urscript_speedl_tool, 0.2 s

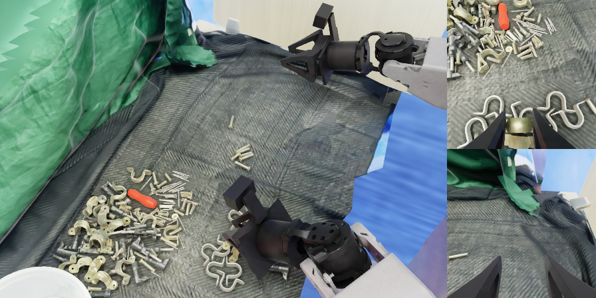R 140 561 701, -84 34 43, 44 -4 90, 41. L 16 622 327, -59 64 48, 63 -1 78, 24. Camera 684, 0 78 63, 100 0 0

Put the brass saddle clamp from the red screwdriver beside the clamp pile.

speedl(in_tool([0.000, 0.000, 0.000, 0.00, 0.00, 0.00]), a=5) # right
rq_move(138) # right
speedl(in_tool([-0.053, -0.001, -0.012, -0.01, -0.02, 0.03]), a=5) # left
rq_move(204) # left
